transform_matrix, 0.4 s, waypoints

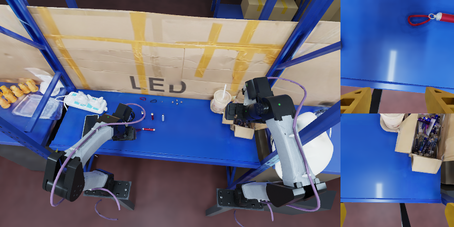R 273 -253 313, 44 1 -90, 0 -100 -1, 93. L 236 253 102, 25 -2 -97, 12 -99 5, 49. Camera -158 23 967, 53 2 -85, 7 -100 2
right matrix: 0.897 -0.004 0.442 0.273 -0.008 -1.000 0.009 -0.253 0.442 -0.011 -0.897 0.313; gripper: 0.093
left matrix: 0.961 0.122 0.249 0.236 0.130 -0.991 -0.017 0.253 0.245 0.049 -0.968 0.102; gripper: 0.049

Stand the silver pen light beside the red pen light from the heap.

right matrix: 0.897 -0.004 0.443 0.273 -0.008 -1.000 0.008 -0.253 0.443 -0.011 -0.896 0.313
left matrix: 0.966 0.102 0.239 0.231 0.121 -0.991 -0.065 0.248 0.230 0.092 -0.969 0.104; gripper: 0.050
